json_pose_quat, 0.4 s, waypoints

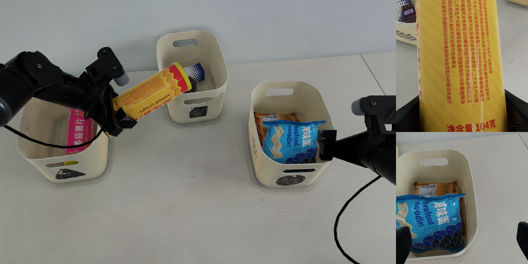R 250 -332 248, 76 -11 -64, -13 -99 1, 104. L 394 106 213, 26 -49 -83, -91 -41 -5, 61. Camera -37 -4 728, 57 -7 -82, -12 -99 0
{"right": {"position": [0.250, -0.332, 0.248], "rotation": [0.033, 0.905, -0.058, 0.420], "gripper": 0.104}, "left": {"position": [0.394, 0.106, 0.213], "rotation": [0.138, 0.800, -0.527, 0.253], "gripper": 0.061}}

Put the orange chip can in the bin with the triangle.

{"right": {"position": [0.251, -0.332, 0.248], "gripper": 0.105}, "left": {"position": [0.406, 0.165, 0.220], "rotation": [0.087, 0.912, -0.314, 0.247], "gripper": 0.021}}
